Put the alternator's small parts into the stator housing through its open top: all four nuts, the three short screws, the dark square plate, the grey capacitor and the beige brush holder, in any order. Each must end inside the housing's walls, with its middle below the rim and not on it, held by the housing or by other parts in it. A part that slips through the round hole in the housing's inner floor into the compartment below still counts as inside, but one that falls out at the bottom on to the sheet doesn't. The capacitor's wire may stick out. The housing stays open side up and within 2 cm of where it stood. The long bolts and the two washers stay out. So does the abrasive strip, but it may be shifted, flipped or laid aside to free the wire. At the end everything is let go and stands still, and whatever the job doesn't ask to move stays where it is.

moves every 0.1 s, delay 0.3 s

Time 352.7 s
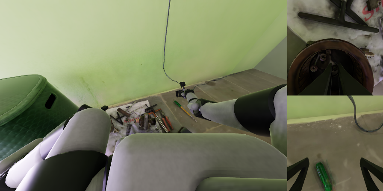C545 R601652413513567573598478503089e570576306 L419668336526596513589481459010e418579256

L501507503
L501506504
L500503504501500500514
L500500503501500500513
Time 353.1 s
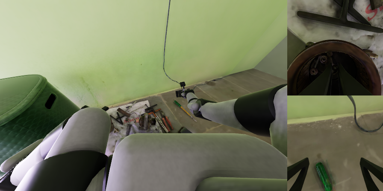C545 R601652413513567573598478503089e570576306 L419671335526596513589481459010e419581257

L500499503501501500509
L500500503
L500500503
L500499502
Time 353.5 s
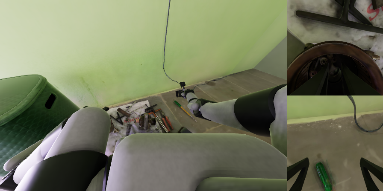C545 R601652413513567573598478503089e570576306 L419672336526596513589481459021e419581257

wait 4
L502488501
L503476501
L505463500
L504459499
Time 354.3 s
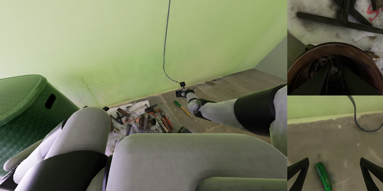C545 R601652413513567573598478503089e570576306 L420670336527595514589481458021e418580256

L518473498498499503495
L528488497498498505495
L532496498498498503494
L534502501498498503500
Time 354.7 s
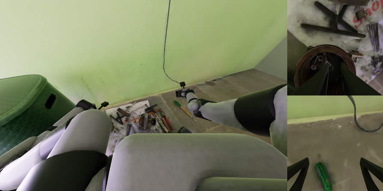C545 R601652413513567573598478503089e570576306 L422654338524596515590484458020e416577255

L533504504499497505500
L537505505500498505500
L537510504500499504500
L535514503499499504500
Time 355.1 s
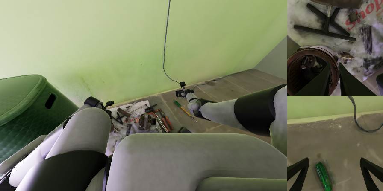C545 R601652413513567573598478503089e570576306 L435654338517598513592489462014e421582257

L533515503499498504500
L531518504499498503500
L530521503499498503500e523516511
L529522501499498503500e523514510
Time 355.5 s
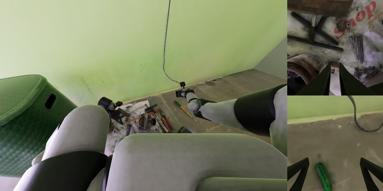C545 R601652413513567573598478503089e570576306 L449659340510599513593495463014e429591261

L528523502499499502500
L525523504
L520520504500499501500
L512513503
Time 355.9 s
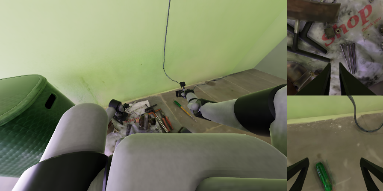C545 R601652413513567573598478503089e570576306 L460668341506599512594499465014e438597264

L507512503
L502514502
L500514501
L502510500e499498506
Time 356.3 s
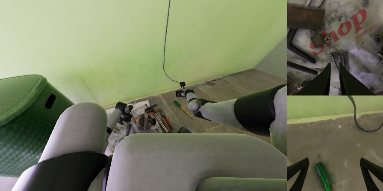C545 R601652413513567573598478503089e570576306 L466674342505599512594500466014e444600266

L503508501e498497506
L501507501
L497508500
L500509499
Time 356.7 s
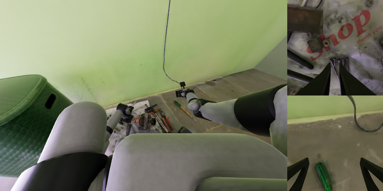C545 R601652413513567573598478503089e570576306 L467678343506599512594499466014e445600268

L501509499
L500506500
L502503500
L502502500
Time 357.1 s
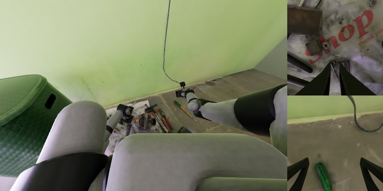C545 R601652413513567573598478503089e570576306 L465681343504599512594500466014e445599269

L502502499
L502502499
L502502499
hold
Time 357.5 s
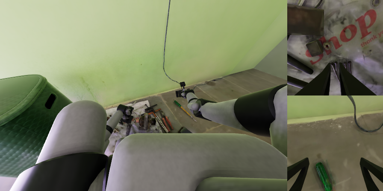C545 R601652413513567573598478503089e570576306 L465681343504599512594500466014e445599269

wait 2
L501506500
L501509501
L501510502
L501505503
L501504504
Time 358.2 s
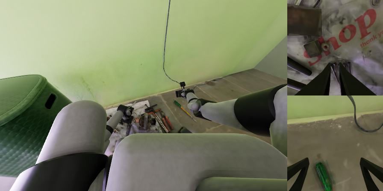C545 R601652413513567573598478503089e570576306 L466683342504599511594500466014e445599270

L501505503
L500507502
L501508502
L500505502
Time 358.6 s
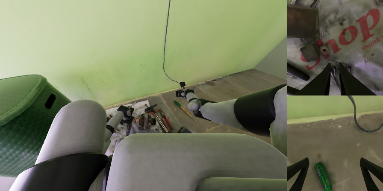C545 R601652413513567573598478503089e570576306 L466686343504599512594500466014e446600271

hold
L500499502
hold
hold
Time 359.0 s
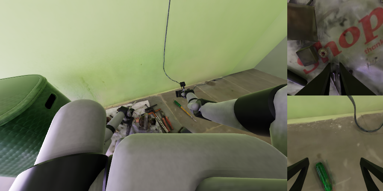C545 R601652413513567573598478503089e570576306 L466688343504599511594500466014e447600271

L499501499
L498501497
L498501496
L498502495
L497503495
L497502495
L497501496
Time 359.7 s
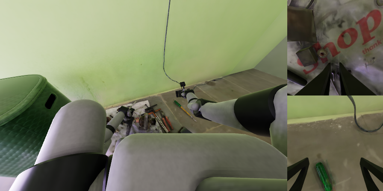C545 R601652413513567573598478503089e570576306 L467687343505599512594500465014e447600271

L497502496
L498502497
L498502498
L499501499
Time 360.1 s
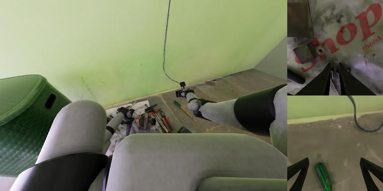C545 R601652413513567573598478503089e570576306 L466688341505599512594499465014e446600270

hold
L498501499
L498501499
L498501500
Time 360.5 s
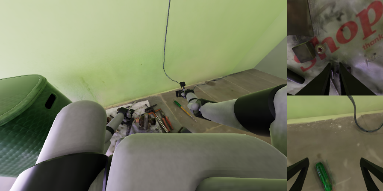C545 R601652413513567573598478503089e570576306 L466688341505599512594499465014e446600269

hold
hold
hold
hold
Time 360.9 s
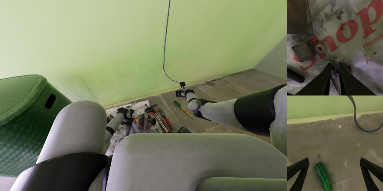C545 R601652413513567573598478503089e570576306 L466688341505599512594499465014e446600269

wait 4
L499502500499500501495
L498502499499500501495
L499501499500500501495
L499502499500500500495
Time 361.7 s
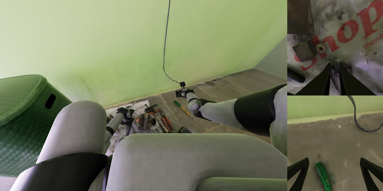C545 R601652413513567573598478503089e570576306 L466688341505599512594500465011e446600269

L500502499499500500495
hold
L501501499
L500501499500500500506
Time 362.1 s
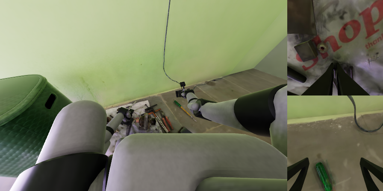C545 R601652413513567573598478503089e570576306 L465688341504599512594500466005e445600269

hold
L500495499
L500489499
L493477498499504501500
L486468496499507502500
L475461495499511504500
L471457496499515504500
L461459495498517506500
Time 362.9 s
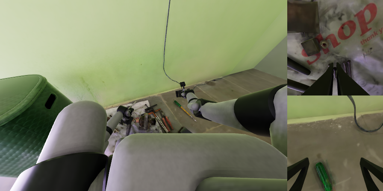C545 R601652413513567573598478503089e570576306 L463679341504599511592501462005e440596268

L454462496498517507500
L456473496498516506500e463440508
L460482498499516505500e473446506
L470489499500511504500
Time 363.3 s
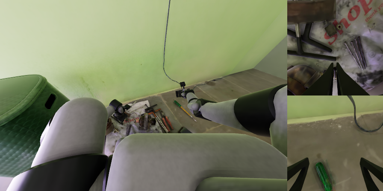C545 R601652413513567573598478503089e570576306 L450663339500600508582504442005e425581269

L468493499500511505500
L467496496499513504500
L469498495498511503500
L463496497499511504500
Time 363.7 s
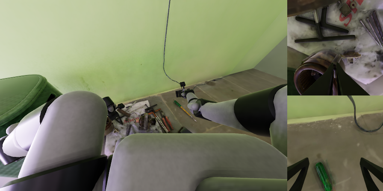C545 R601652413513567573598478503089e570576306 L438657339496600508569509428005e416563271

L465498497499513504500
L467500494498512504500
L469508495499509503500
L474516496499509502500
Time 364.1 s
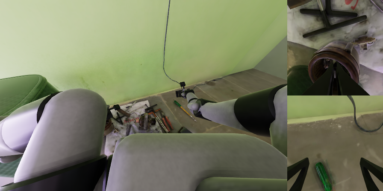C545 R601652413513567573598478503089e570576306 L425656338493600508554510417005e413555269

L485515494499505502500
L495518494
L500520499
L500523499
